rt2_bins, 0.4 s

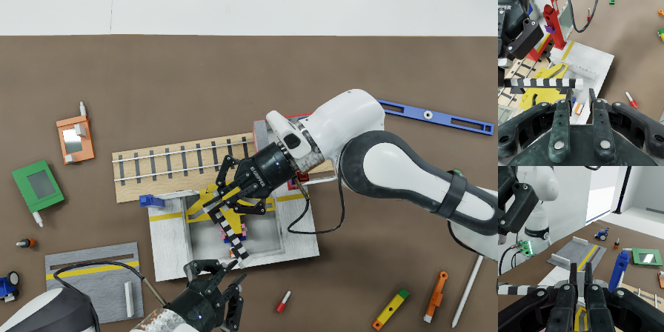R 477 76 228, -53 83 -17, 83 55 9, 10. L 357 32 221, 38 -50 -78, -83 -55 -5, 25. Camera 454 15 873, 15 -1 -99, 0 -100 1

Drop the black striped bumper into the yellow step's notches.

0 128 128 128 128 128 128 255 129 128 128 128 128 128 181
